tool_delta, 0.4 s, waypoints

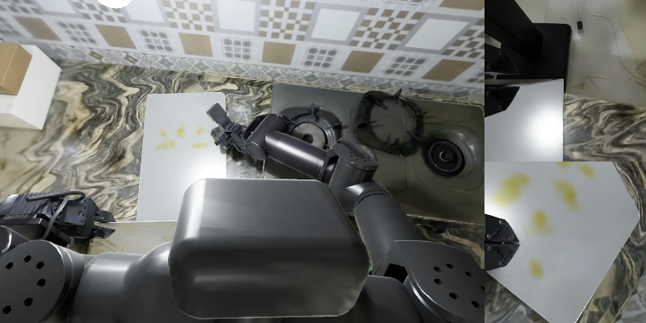R -106 936 388, -45 79 42, 69 1 73, 0. L -353 697 22, 5 99 -9, -1 9 100, 15. Camera 959, 0 96 28, 100 0 0

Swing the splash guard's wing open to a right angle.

R484504502499497500500 L501493499495501500499
